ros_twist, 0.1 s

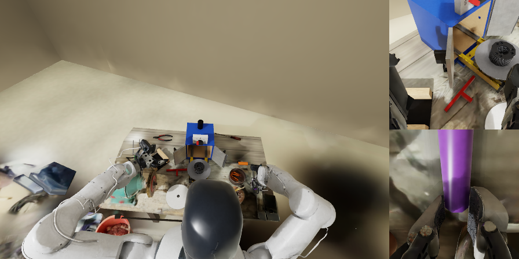R 424 -351 20, 10 0 -99, -3 -100 0, 24. L 457 242 296, 73 -64 -24, -66 -75 0, 99. Camera -42 31 1106, 65 4 -76, 9 -100 2

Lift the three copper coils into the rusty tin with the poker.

right_twist: {linear: {x: 0.007, y: -0.004, z: 0.002}, angular: {x: -0.03, y: -0.05, z: -0.02}}
right_gripper: {position: 0.048}
left_twist: {linear: {x: 0.000, y: 0.000, z: 0.000}, angular: {x: 0.00, y: 0.00, z: 0.00}}
left_gripper: {position: 0.100}
